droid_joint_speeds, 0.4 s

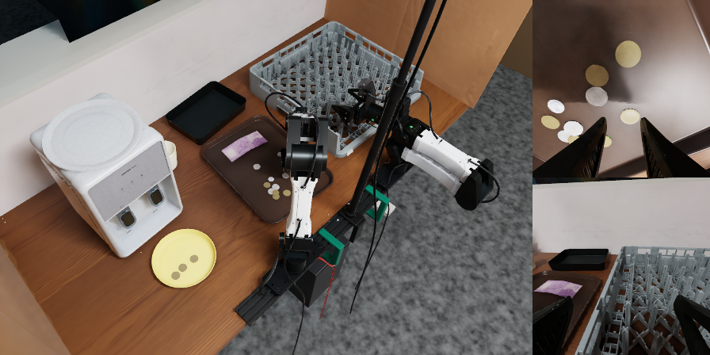R joints -1 1 1 -5 -8 1, 242 -233 188, 99 11 -8, 11 -99 -2, 93. L joints -49 105 64 -47 0 -4, 217 9 40, 3 -2 -100, -70 -72 0, 32. Camera -302 672 1134, 42 -42 -80, -70 -71 1

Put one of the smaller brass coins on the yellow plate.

[0.00, 0.00, 0.00, 0.00, 0.00, 0.00, 0.00, 0.00, 0.00, 0.00, 0.00, 0.00, 0.00, 0.66]
